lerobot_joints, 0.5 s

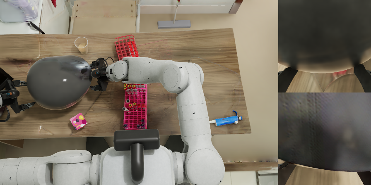R joints 13 -96 -53 -75 91 -10 10, 454 222 106, 16 74 -65, 96 4 29, 82. L joints 77 -1 -52 -66 -44 -31 -63, 377 479 129, 41 -57 -71, -91 -30 -29, 82. Camera -46 -6 1268, 34 -1 -94, -3 -100 0
{"right_j1.pos": 12.6, "right_j2.pos": -96.3, "right_j3.pos": -53.2, "right_j4.pos": -74.6, "right_j5.pos": 90.7, "right_j6.pos": -10.4, "right_j7.pos": 10.1, "right_grip.pos": 100, "left_j1.pos": 76.9, "left_j2.pos": -1.2, "left_j3.pos": -51.7, "left_j4.pos": -65.9, "left_j5.pos": -44.1, "left_j6.pos": -30.9, "left_j7.pos": -62.6, "left_grip.pos": 100}

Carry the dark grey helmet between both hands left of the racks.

{"right_j1.pos": 10.0, "right_j2.pos": -101.1, "right_j3.pos": -53.0, "right_j4.pos": -69.4, "right_j5.pos": 92.2, "right_j6.pos": -12.4, "right_j7.pos": 11.6, "right_grip.pos": 100, "left_j1.pos": 75.2, "left_j2.pos": -5.5, "left_j3.pos": -53.0, "left_j4.pos": -60.2, "left_j5.pos": -44.1, "left_j6.pos": -33.8, "left_j7.pos": -65.9, "left_grip.pos": 100}
